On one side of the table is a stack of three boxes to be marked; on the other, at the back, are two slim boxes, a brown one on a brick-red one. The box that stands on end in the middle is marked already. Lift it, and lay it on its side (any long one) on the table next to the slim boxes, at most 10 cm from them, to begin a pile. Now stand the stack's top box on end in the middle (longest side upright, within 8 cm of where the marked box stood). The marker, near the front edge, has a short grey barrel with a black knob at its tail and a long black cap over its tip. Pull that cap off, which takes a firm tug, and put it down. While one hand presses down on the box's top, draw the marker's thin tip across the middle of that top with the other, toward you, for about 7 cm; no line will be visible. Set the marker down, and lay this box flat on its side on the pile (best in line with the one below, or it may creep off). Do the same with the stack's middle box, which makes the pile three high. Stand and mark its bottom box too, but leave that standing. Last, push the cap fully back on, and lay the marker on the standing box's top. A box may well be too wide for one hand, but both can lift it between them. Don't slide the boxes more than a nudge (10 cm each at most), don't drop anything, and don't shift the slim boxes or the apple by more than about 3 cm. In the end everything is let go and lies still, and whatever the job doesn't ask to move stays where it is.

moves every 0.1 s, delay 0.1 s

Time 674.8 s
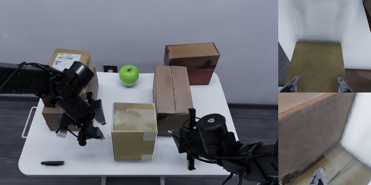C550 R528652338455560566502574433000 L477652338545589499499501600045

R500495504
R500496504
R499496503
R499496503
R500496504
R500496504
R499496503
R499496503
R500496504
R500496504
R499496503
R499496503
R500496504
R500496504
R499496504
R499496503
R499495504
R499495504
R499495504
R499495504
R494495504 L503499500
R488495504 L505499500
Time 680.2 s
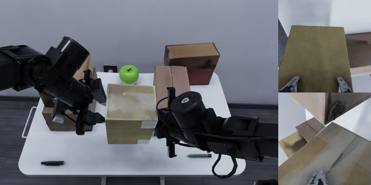C550 R510625337452558566503576435000 L481622337551583520500476597045

R479451501503491509500 L515459501521508490500
R482454503503491509500 L518462504521508490500
R486459506503491509500 L523467507522508490500
R489463507504490509500 L526472508522509491500
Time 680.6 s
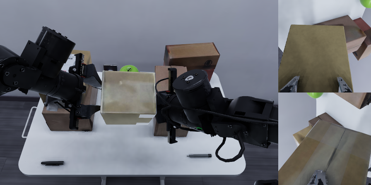C550 R511612341451556567502577437000 L481610341554572543501449586045

R493468509505490508500 L531477511522509491500
R495471511505489509500 L534480513523509491500
R499476514505489509500 L539485515523510491500
R502479515506488509500 L542488516523510492500
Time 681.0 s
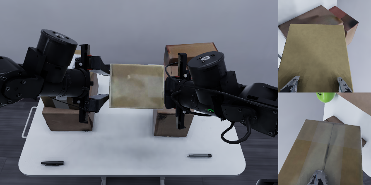C550 R516609348451555567502578438000 L487607347557559556503430571045

R504482516507488509500 L545492516524510492500
R505485517508487509500 L546495515524510492500
R495485509507487508500 L536494507516510493500
R494487508508487508500 L536495505515510494500
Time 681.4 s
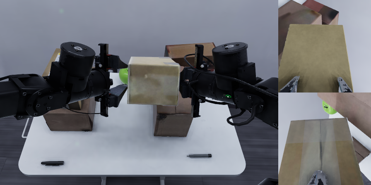C550 R526610356450553569501580440000 L497609356560543567503415552045

R499491511508486509500 L542499507517510494500
R497492509506486508500 L540500504516511494500
R497491509507485508500 L539500503517511494500
R500493511508486508500 L543502504518511494500
